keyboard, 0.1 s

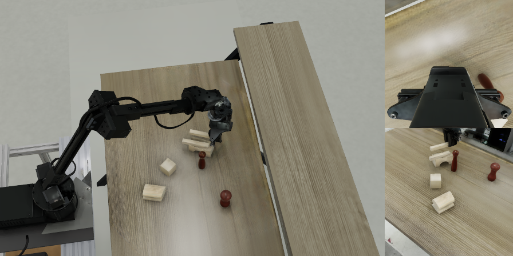R 60 1134 681, 5 100 -1, -22 0 -98, 9. Camera 1196, 0 85 53, 100 0 0

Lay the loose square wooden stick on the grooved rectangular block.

> a1 f1 x9
